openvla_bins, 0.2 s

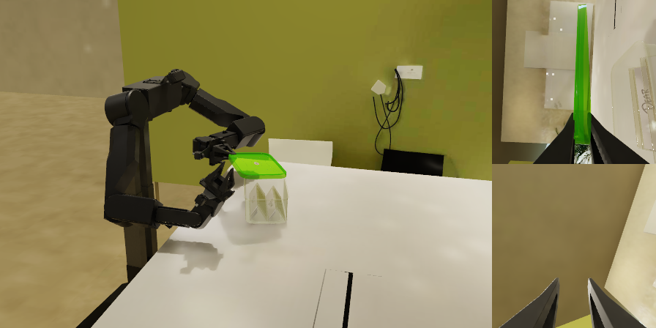R -59 12 1521, 38 -74 -55, 78 58 -23, 30. L -49 -31 1830, 77 21 -60, -3 96 29, 13. Camera 807, 0 -94 -34

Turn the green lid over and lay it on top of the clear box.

128 128 128 128 128 128 76 130 143 143 133 115 114 0
